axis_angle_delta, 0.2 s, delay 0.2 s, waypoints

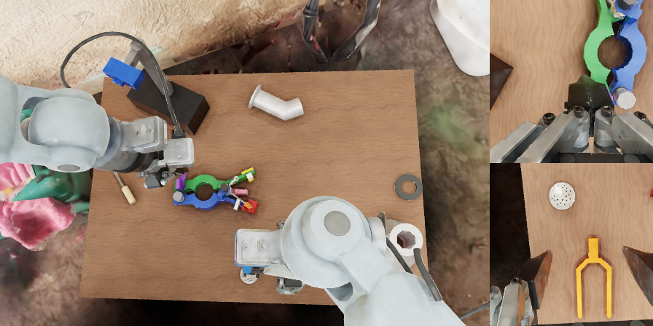R 193 -171 172, 0 19 -98, 100 0 0, 65. L 348 5 161, 7 -26 -96, -99 -11 -4, 0. Camera 147 -199 967, 26 11 -96, 3 -99 -11

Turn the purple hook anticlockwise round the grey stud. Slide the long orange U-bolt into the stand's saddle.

right position: 0.7 -3.8 0.1; rotation: -0.97 -0.14 -0.18 1.9; gripper: 6.5
left position: 0.0 0.1 0.0; rotation: -0.13 -0.98 -0.12 0.2
